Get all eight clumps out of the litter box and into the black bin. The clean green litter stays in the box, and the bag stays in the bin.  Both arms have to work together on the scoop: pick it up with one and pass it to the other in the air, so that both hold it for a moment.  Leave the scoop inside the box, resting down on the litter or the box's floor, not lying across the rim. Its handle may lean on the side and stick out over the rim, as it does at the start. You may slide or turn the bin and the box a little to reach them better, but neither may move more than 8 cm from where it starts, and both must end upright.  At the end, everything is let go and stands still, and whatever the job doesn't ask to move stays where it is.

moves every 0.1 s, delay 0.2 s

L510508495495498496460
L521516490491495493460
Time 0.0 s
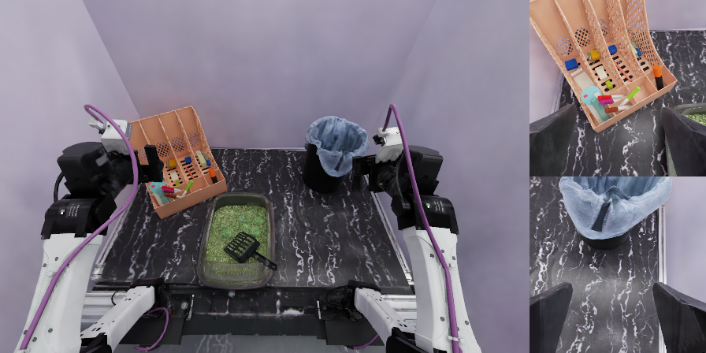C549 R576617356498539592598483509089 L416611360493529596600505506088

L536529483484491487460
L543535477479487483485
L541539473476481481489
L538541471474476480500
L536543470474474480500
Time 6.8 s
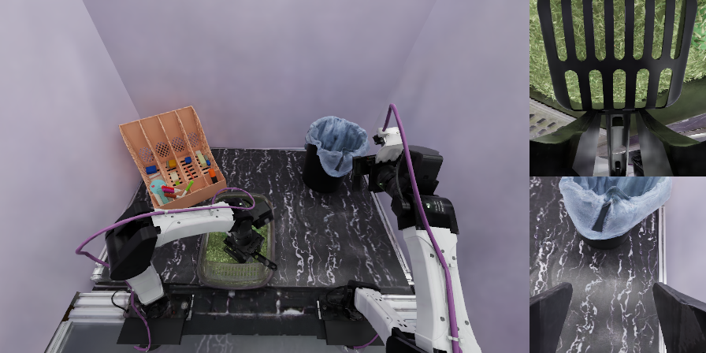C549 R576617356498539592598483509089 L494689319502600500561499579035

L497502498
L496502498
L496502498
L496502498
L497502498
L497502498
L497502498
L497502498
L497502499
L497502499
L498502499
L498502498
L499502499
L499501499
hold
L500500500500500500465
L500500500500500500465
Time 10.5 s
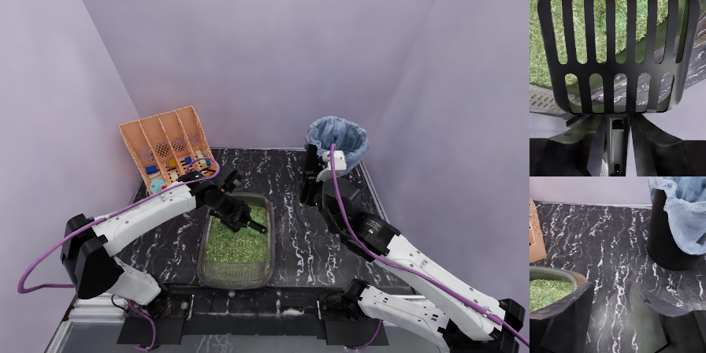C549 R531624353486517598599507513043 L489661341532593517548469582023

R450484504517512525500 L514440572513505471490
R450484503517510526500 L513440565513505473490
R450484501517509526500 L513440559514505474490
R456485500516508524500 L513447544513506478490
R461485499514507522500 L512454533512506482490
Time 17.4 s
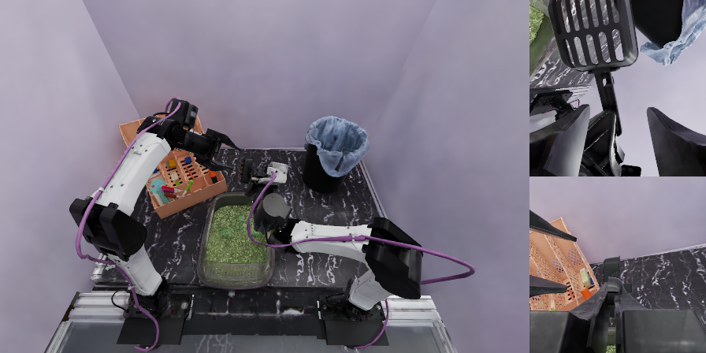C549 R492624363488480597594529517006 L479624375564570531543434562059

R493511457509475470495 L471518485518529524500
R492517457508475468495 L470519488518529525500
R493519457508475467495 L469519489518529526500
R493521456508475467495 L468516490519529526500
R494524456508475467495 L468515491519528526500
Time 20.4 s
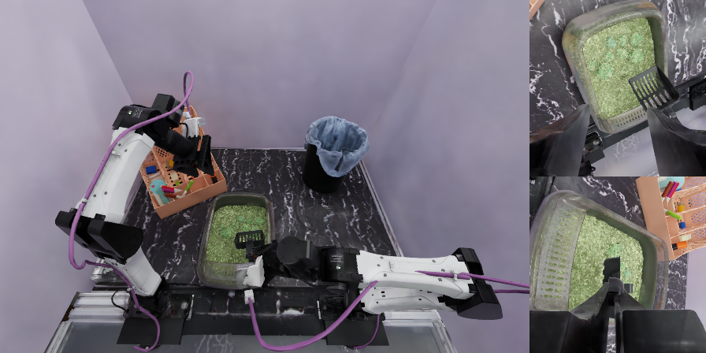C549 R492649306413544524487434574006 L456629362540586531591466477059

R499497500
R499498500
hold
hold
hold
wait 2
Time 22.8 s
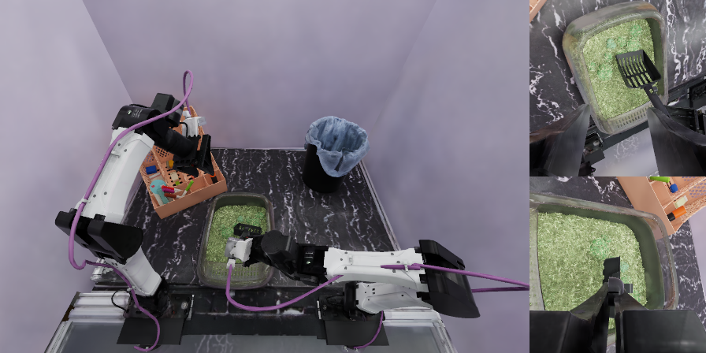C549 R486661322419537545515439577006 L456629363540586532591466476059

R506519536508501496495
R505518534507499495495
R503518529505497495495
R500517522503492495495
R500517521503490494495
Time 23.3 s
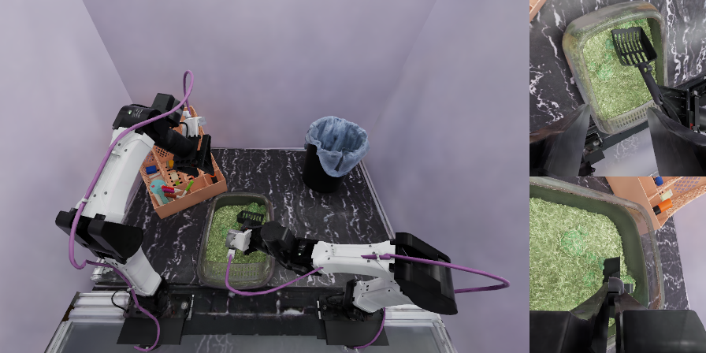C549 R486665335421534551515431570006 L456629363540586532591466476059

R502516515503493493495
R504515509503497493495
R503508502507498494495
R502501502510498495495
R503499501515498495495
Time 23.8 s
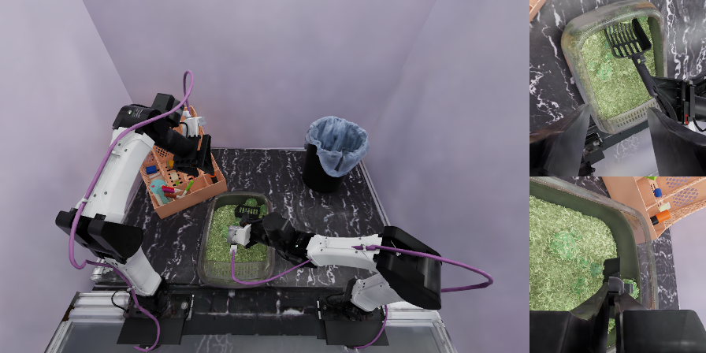C549 R484667340417533546508427568006 L456629363540586532591466476059

R505498501519499496495
R507509496512499494495
R511521494504500491495
R509521485500499490495
R506518476500497489495
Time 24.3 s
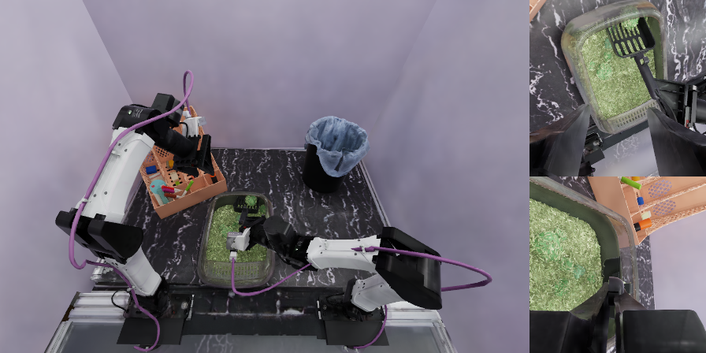C549 R484664341417528548505417556006 L456629363540586532591466476059

R504512463503494488495
R505502458506492489495
R506485463512489495495
R506475471517487500495
R510479484520488500495
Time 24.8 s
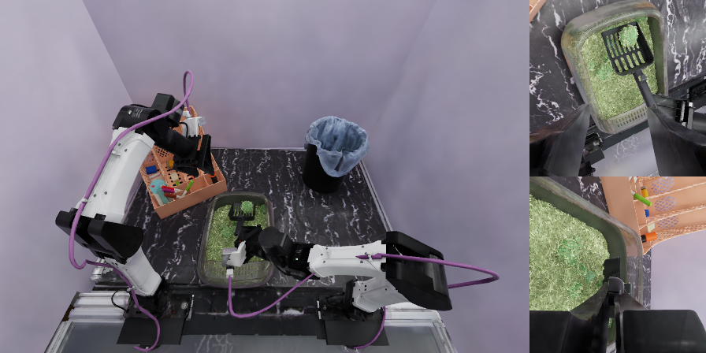C549 R481663330415530543496414552006 L456629363540586532591466476059

R511484491521488500495
R510489493520488499495
R509492492517488499495
R508498495512491498495
R507504496507494498495
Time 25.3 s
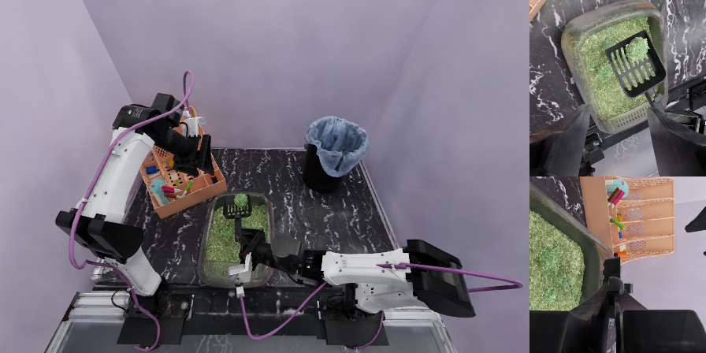C549 R482654324409520536491405531006 L456629363540586532591466476059

R506508497503496497495
R506510498501497497495
R506509499
R507510500
R507510500
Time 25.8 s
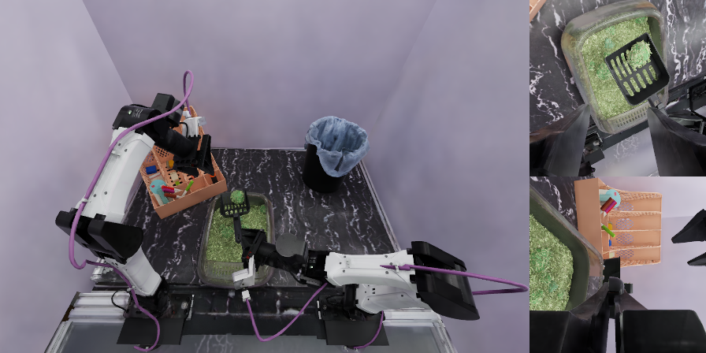C549 R483652323407518531489403523006 L456629363540586532591466476059

R508509501
R507508501
R504506500
R502505499
R500505499
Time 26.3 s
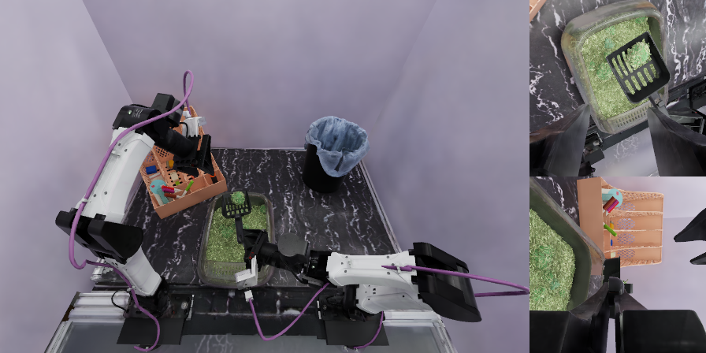C549 R484653324407519531488403523006 L456629363540586532591466476059

R500503499
hold
hold
hold
hold
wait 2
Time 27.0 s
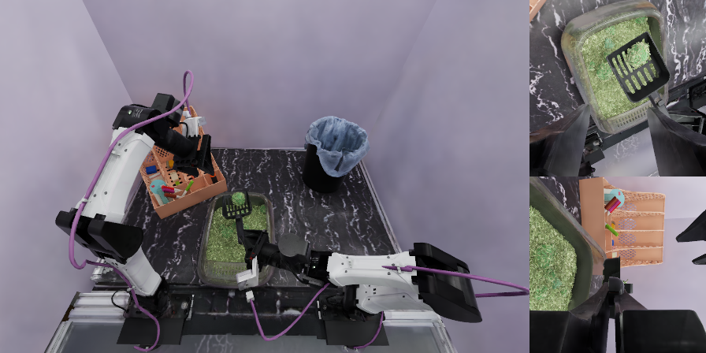C549 R484654324407519530487403523006 L456629363540586532591466476059

hold
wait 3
R507497507501507498495
R515494515501514496495
R524483526503522496495
R529468533505527498495
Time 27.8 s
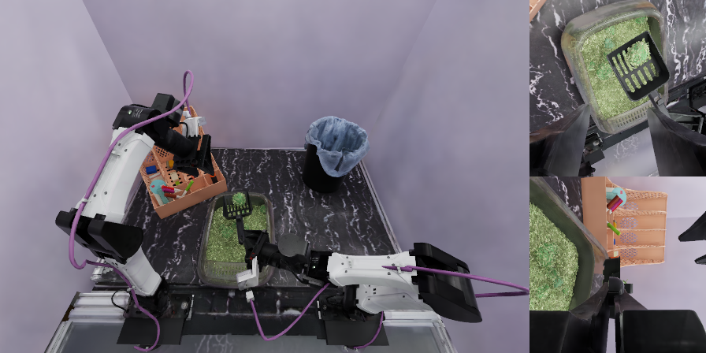C549 R485655324408521532486404523006 L456629363540586532591466476059

R530457539507530500495
R531453542508532501495
R533456544507533500495
R534459544507533499495
R537458546507534499495
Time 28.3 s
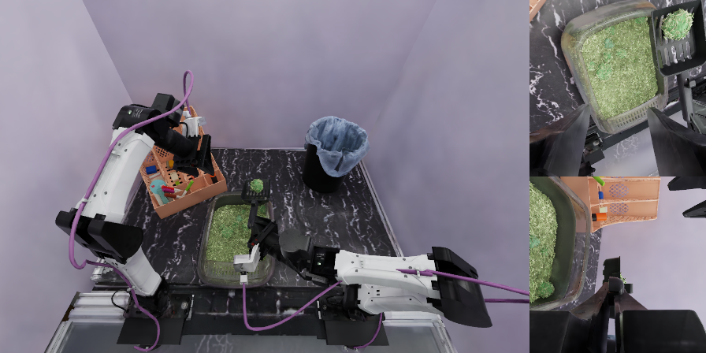C549 R494645334421521558490403521006 L456629363540586532591466476059

R538459547507534498495
R539462548505533498495
R541464549504533498495
R544465553502530500495
R545466556500528501495
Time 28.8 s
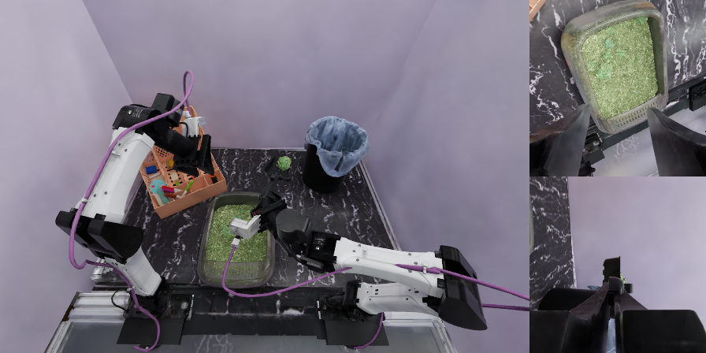C549 R505630349448514584498401516006 L456629363540586532591466476059

R548470558498524502495
R549472557496520504495
R549478555493515506495
R547482554491510508495
R544486553490505509495
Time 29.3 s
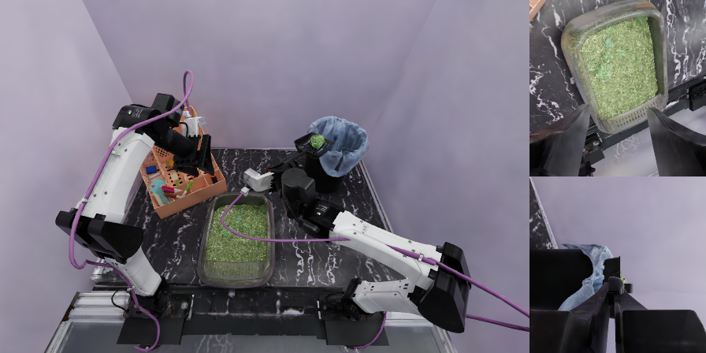C549 R523617371479512597505401514006 L456629363540586532591466476059

R542490552489501510495
R540493552488498512495
R537493551488497513495
R533498550486497518495
R530504548485498521495
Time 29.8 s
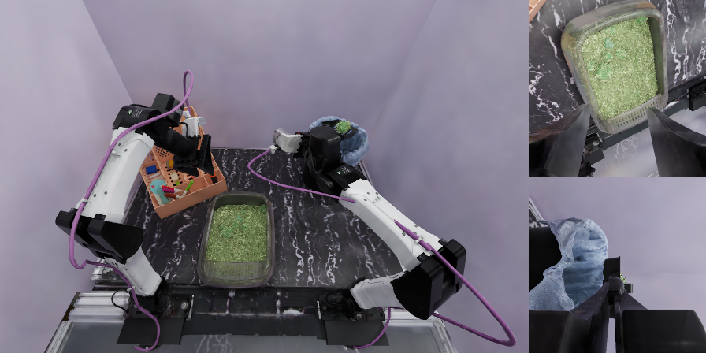C549 R545609391490519598517404521006 L456629363540586532591466476059

R521518539483499525495
R515529531482500526495
R509538522481501527495
R508539518482503528495
R510535515482505528495
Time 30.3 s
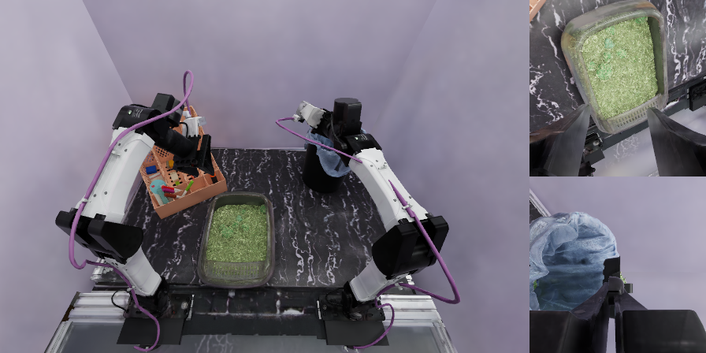C549 R558611408488532594539415534006 L456629363540586532591466476059

R510530514483507528495
R510522513484509528495
R509519511484510528495
R509515509485510527495
R509513507485510527495
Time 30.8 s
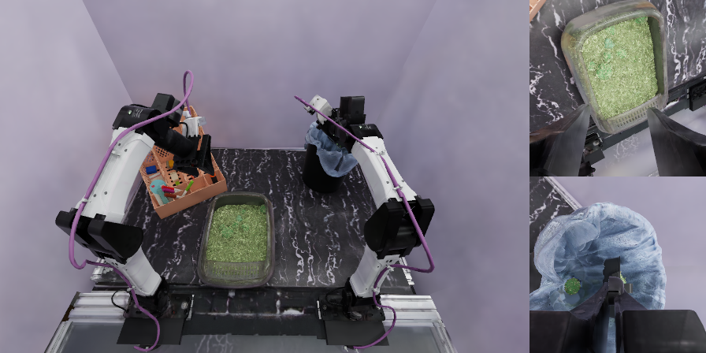C549 R562622414483546587564438545006 L456629363540586532591466476059

R510511505485510526495
R510509504485509526495
R509507505487509525495
R508506506488508524495
R500500508495504515495
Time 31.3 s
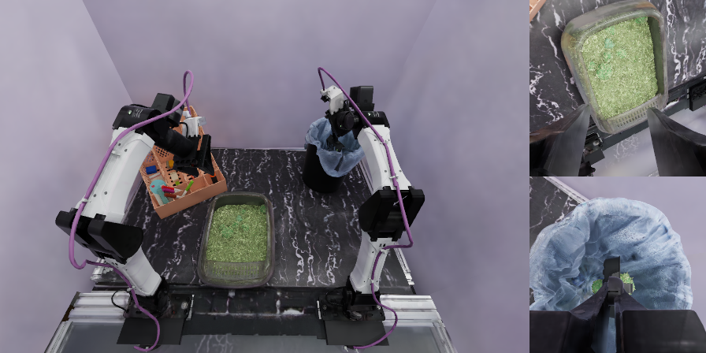C549 R567624419480553583583464543006 L456629363540586532591466476059

R492493509502499506495
R483486502507495495495
R478476499511492487495
R472465492515489479495
R470449484520487472495
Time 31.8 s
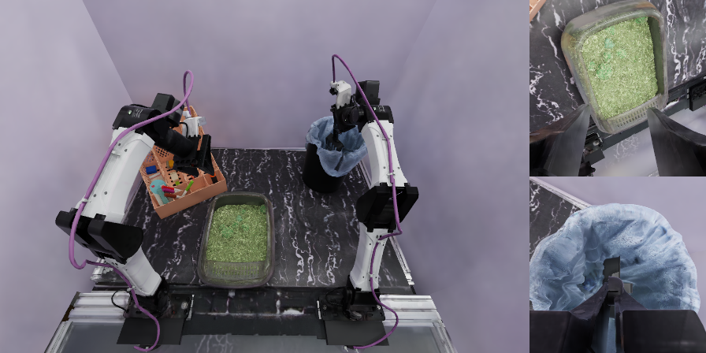C549 R568623422478553582588474540006 L456629363540586532591466476059

R474434477524487469495
R479427474526488468495
R482422474527490468495
R481423474526492469495
R471435464523493475495
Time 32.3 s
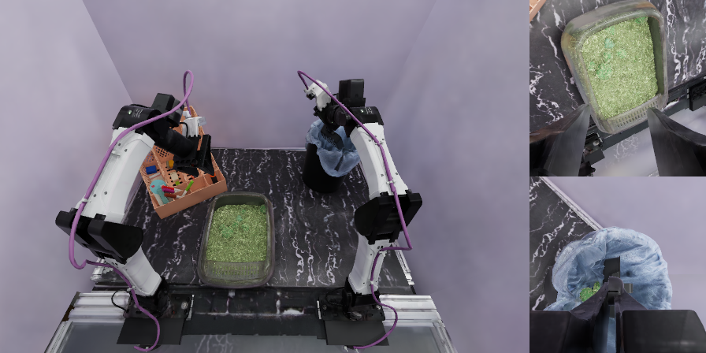C549 R555612415477546586566442548006 L456629363540586532591466476059

R462446453519494480495
R455468439512496490495
R454480432508499499495
R457493431505500503495
R460500434502501505495
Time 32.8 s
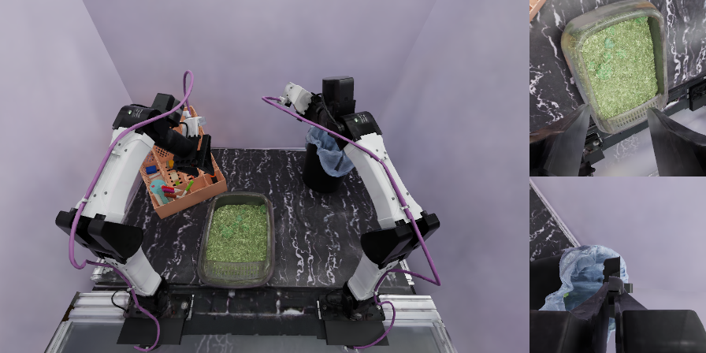C549 R539596399475535590541419542006 L456629363540586532591466476059

R461505438502500506495
R462508440502498507495
R463514440500495507495
R464515441500493508495
R463518441499488509495
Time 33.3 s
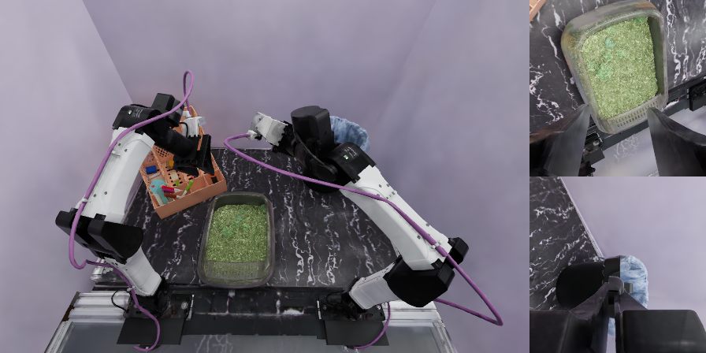C549 R518600371465535587535419547006 L456629363540586532591466476059

R462523441498484510495
R462528442497481510495
R462530443496479510495
R459531442496477510495
R457532441495475510495
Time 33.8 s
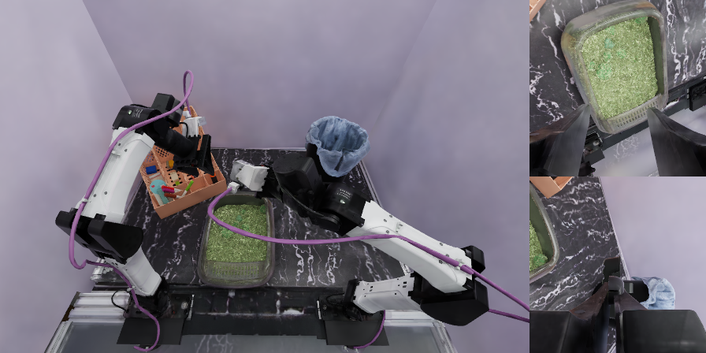C549 R504612346445537575525422557006 L456629363540586532591466476059

R455533441495474510495
R453534441494474509495
R453536442494473509495
R453536442494473509495
R458534449494476508495
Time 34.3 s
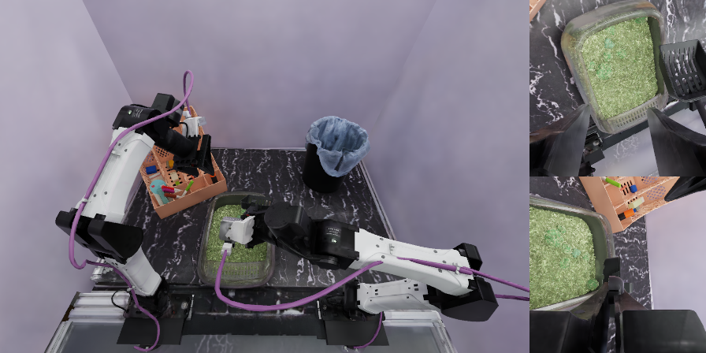C549 R490629323423540550506427568006 L456629363540586532591466476059

R462531455494479507495
R472524470495485504495
R482522482495491501495
R490512491496495501495
R493506495497497502495
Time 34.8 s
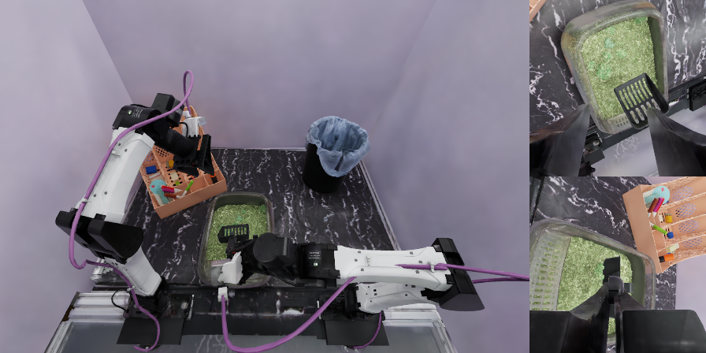C549 R479644307412541525489431572006 L456629363540586532591466476059

R494504496498498502495
R495504497
R495504498
R496504499
R496504499
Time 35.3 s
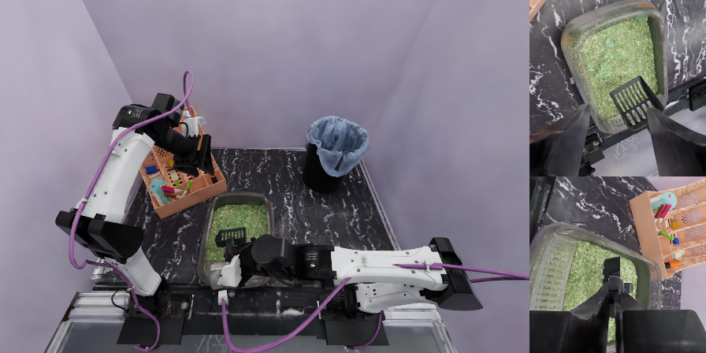C549 R478646306411541522487432572006 L456629363540586532591466476059

R498504499
R498501499
R500500500
hold
hold
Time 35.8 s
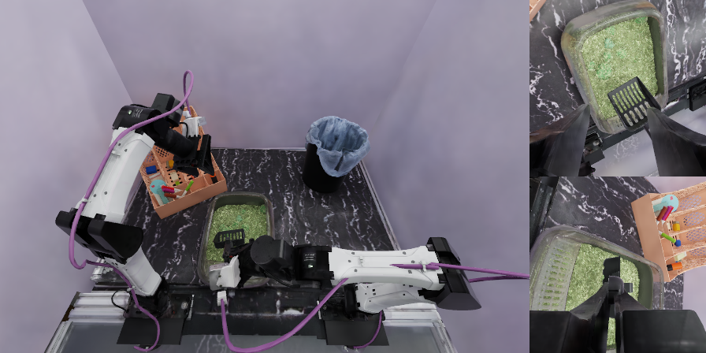C549 R477647305411540521487433573006 L456629363540586532591466476059

hold
R494503507494502501495
R488505514488504503495
R481513520482505502495
R477515524479506502495
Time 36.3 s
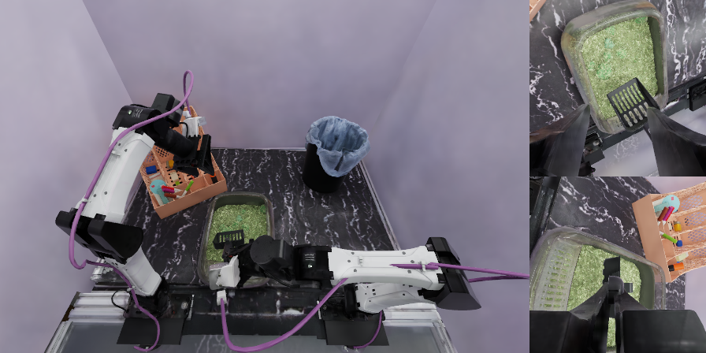C549 R477648305411541520487435575006 L456629363540586532591466476059

R479510520481503503495
R481504516485501504495
R488498515490499504495
R493500516492498501495
R495501518494497500495
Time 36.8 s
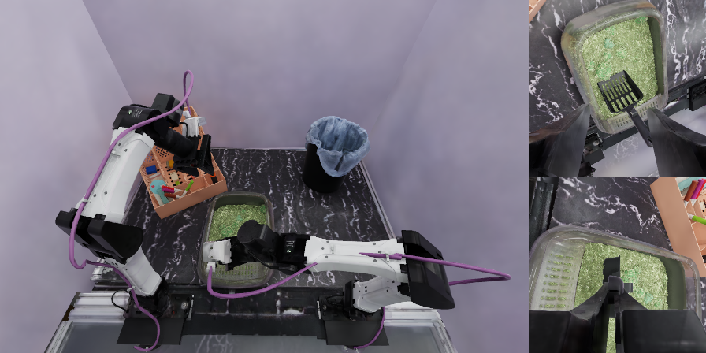C549 R472658314414547518492452587006 L456629363540586532591466476059

R496501520494497500495
R497502520496496500495
R497503519498495500495
R498507514498495498495
R499510509498495497495
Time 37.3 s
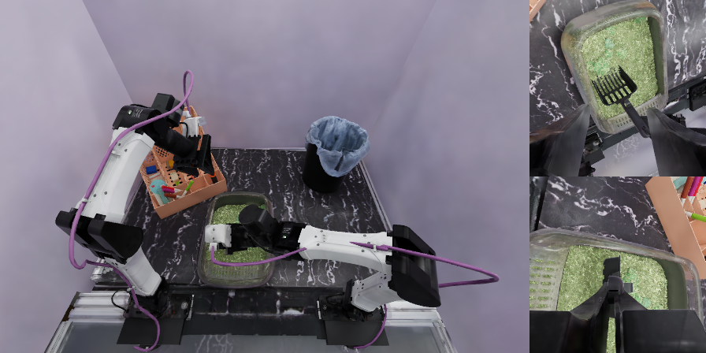C549 R470659322412546515493457590006 L456629363540586532591466476059

R500508504498496497495
R501507501498497497495
R501507500498497496495
R501507500498498496495
R501507500498498496495
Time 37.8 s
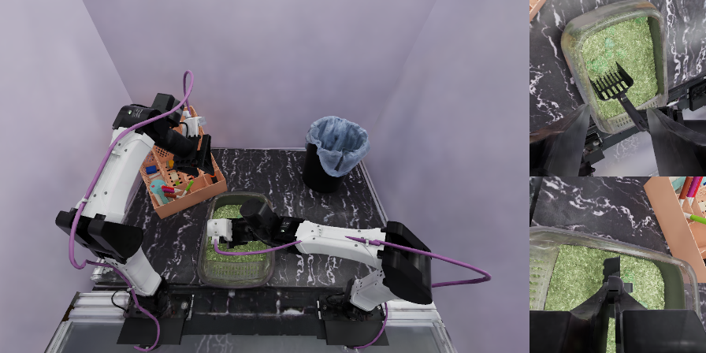C549 R470660325412545513492458590006 L456629363540586532591466476059

R502507500498498496495
R502507500498498496495
R503507499498499496495
R504507498498500497495
R504506498498500497495
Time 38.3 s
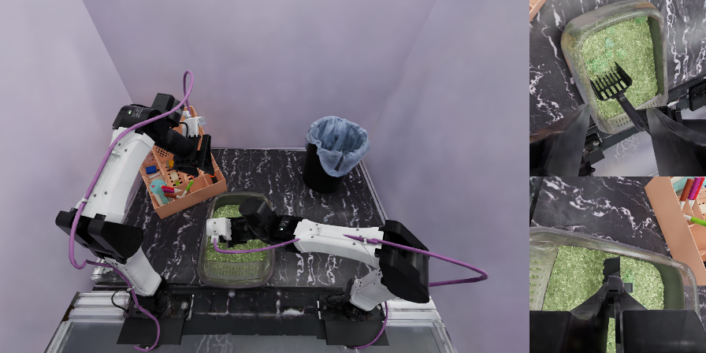C549 R469660326412545511490458590006 L456629363540586532591466476059

R504506498498500497495
R504506498498501498495
R504506499498501498495
R501503501506499501495
R497500503515497505495
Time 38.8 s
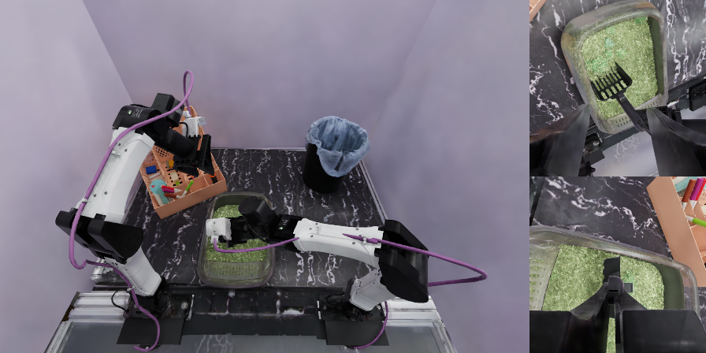C549 R469660326412546510488458590006 L456629363540586532591466476059

R499506507522495506495
R502512512528495507495
R502515521527497506495
R501517527524499505495
R502515534519501504495
R507514538515503503495
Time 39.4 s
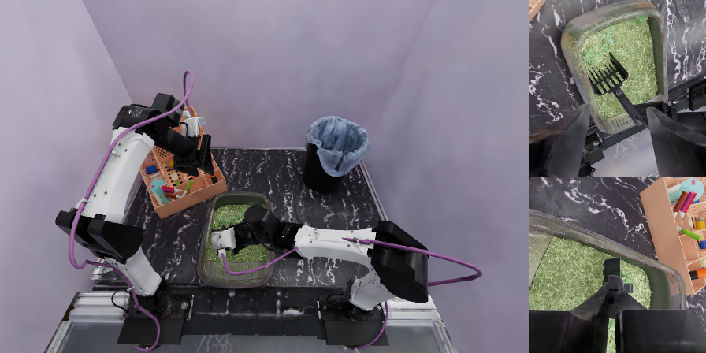C549 R470665328409541511483441579006 L456629363540586532591466476059

R514509534511505501495
R518506529507507501495
R519505522505508500495
R520505519504510500495
R513502512505507500495
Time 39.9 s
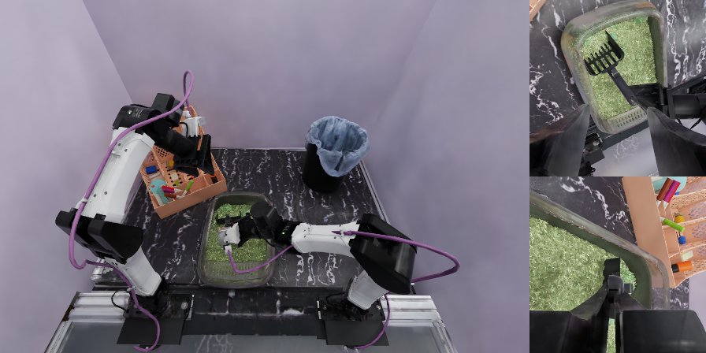C549 R472670339409537518486431571006 L456629363540586532591466476059

R507500506506505501495
R504497504511506503495
R502495503517506504495
R502494502524507506495
R502491504529508508495
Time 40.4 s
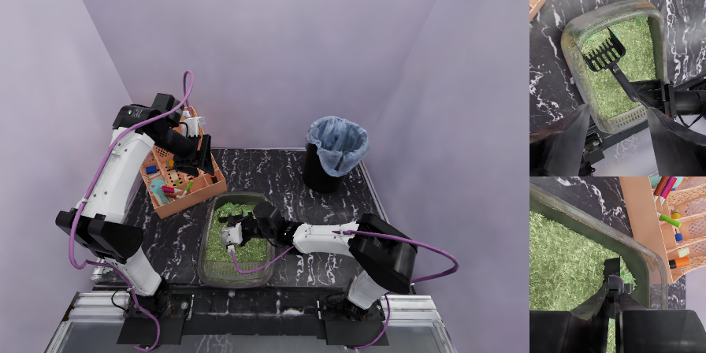C549 R473671339409536520487429569006 L456629363540586532591466476059

R503491506531508507495
R505491509531508506495
R507492508521507503495
R508495507513507501495
R509490499509506499495
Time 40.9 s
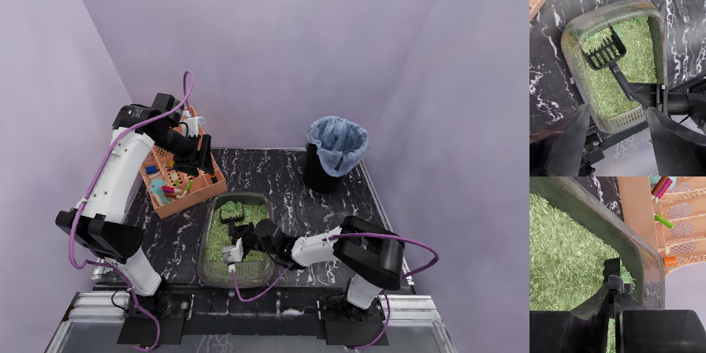C549 R474677337409531528487415552006 L456629363540586532591466476059

R510489489509506498495
R513484478511505497495
R515478468511503496495
R513461469515498499495
R511445475518494503495
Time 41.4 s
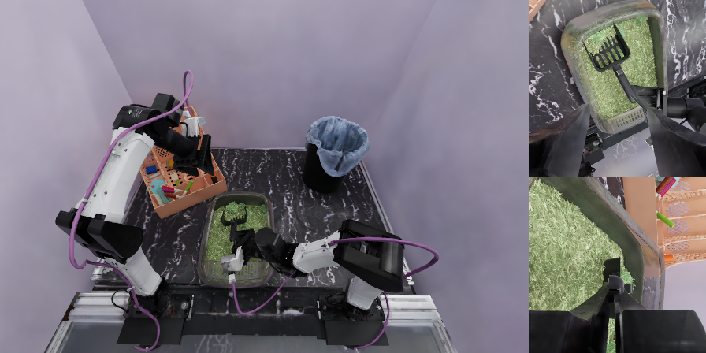C549 R476679332412534532483413546006 L456629363540586532591466476059

R509432491520493508495
R506425501522493512495
R502433503519495514495
R499441503516496515495
R497452501513498514495
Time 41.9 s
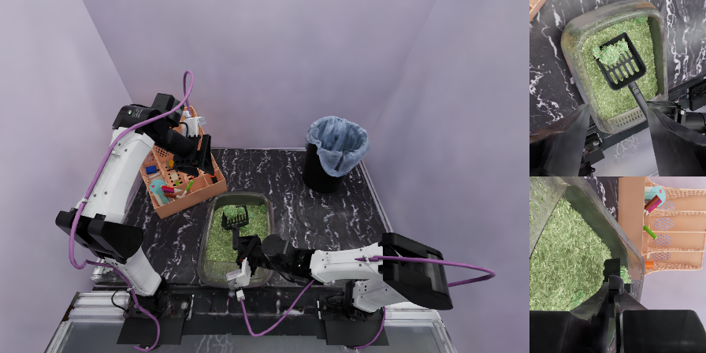C549 R480667324410534528476409535006 L456629363540586532591466476059

R496456501511499513495
R497458503510500513495
R497458503510500513495
R497457503510500513495
R497457503510500513495
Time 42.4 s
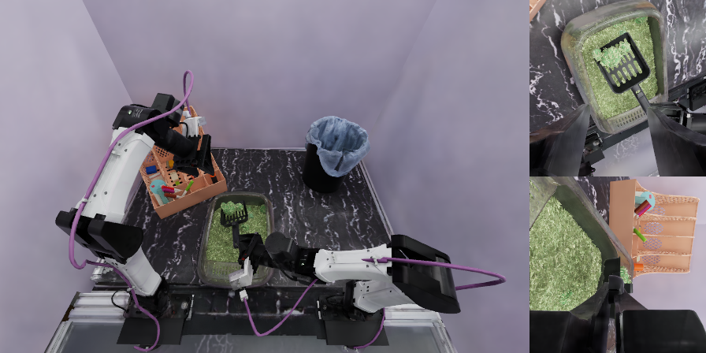C549 R481665324409532526476408531006 L456629363540586532591466476059

R497460503509501513495
R497467504507501511495
R496476503505501509495
R496483502503501507495
R497486502502501506495
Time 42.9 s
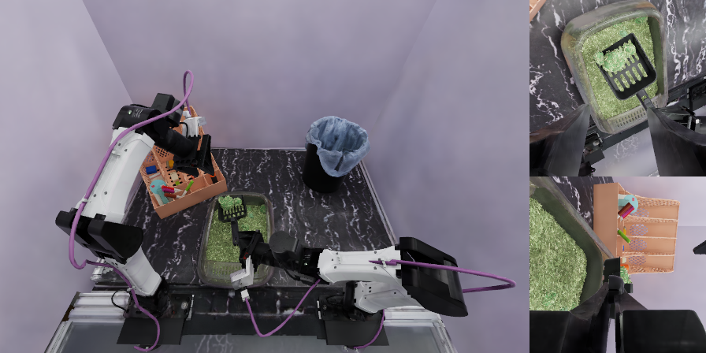C549 R480658324407525527481405525006 L456629363540586532591466476059

R498490501501501504495
R498495501
R499498500
hold
hold
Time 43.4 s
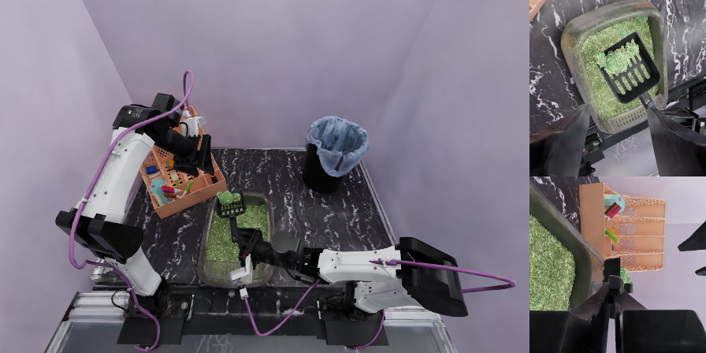C549 R480654325406519528487403522006 L456629363540586532591466476059

hold
R500493501504502506495
R502484502508504512495
R507483504511507515495
R512493504511509515495
R516503507511512512495
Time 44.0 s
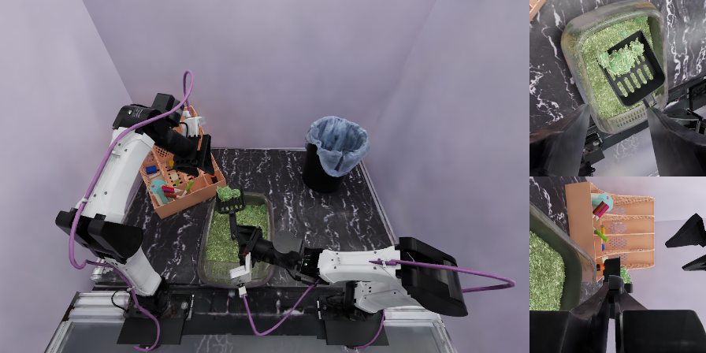C549 R479650326406511531495402518006 L456629363540586532591466476059

R519504510510513511495
R524500516511517510495
R528496521512520509495
R532495528511524503495
R535497533508527498495
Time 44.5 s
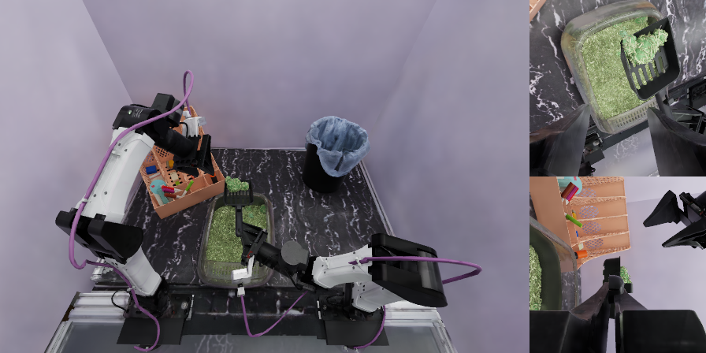C549 R484649329411493545511401506006 L456629363540586532591466476059

R538493537506529494495
R540490540504531492495
R542480543502532492495
R541472543501531493495
R541471544499531493495
